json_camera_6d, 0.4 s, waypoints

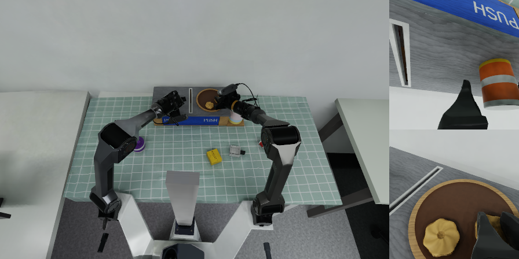R 121 -159 1019, -46 -38 80, 85 -43 29, 19. L -123 -120 977, -22 -7 97, -94 29 -19, 58. Camera 914, 2 -52 -85
{"right": {"position": [0.121, -0.159, 1.019], "rotation": [-0.238, -0.818, -0.523, 0.853, -0.433, 0.290], "gripper": 0.019}, "left": {"position": [-0.123, -0.120, 0.977], "rotation": [0.266, 0.955, 0.133, -0.939, 0.287, -0.188], "gripper": 0.058}}

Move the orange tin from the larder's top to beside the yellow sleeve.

{"right": {"position": [0.121, -0.157, 1.023], "rotation": [-0.246, -0.819, -0.519, 0.853, -0.436, 0.285], "gripper": 0.000}, "left": {"position": [-0.127, -0.120, 0.980], "rotation": [0.263, 0.956, 0.132, -0.939, 0.285, -0.193], "gripper": 0.058}}
